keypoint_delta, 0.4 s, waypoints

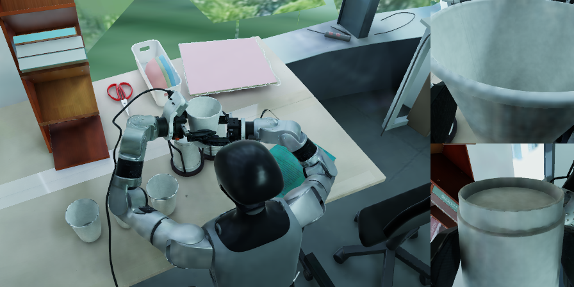R -26 836 731, -100 1 0, 0 -15 -99, 70. L -17 812 735, 91 23 34, 38 -14 -91, 83. Camera 1117, 1 77 63, 100 -1 0

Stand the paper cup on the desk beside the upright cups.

R500500500500499492500501505 L500500501493503517504498486
